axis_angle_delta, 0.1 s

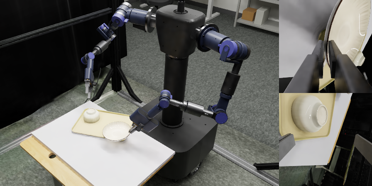R 435 -391 136, 63 56 -53, 39 36 85, 89. L 476 60 88, 33 -54 -78, 45 -64 63, 7. Camera 1499 1040 1343, -62 -55 -56, -67 75 0

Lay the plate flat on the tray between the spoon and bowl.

right position: -0.1 0.1 -0.2; rotation: 0.63 0.75 -0.19 0.3; gripper: 9.0
left position: -2.0 -5.8 0.0; rotation: -0.24 -0.87 0.43 2.2; gripper: 0.0
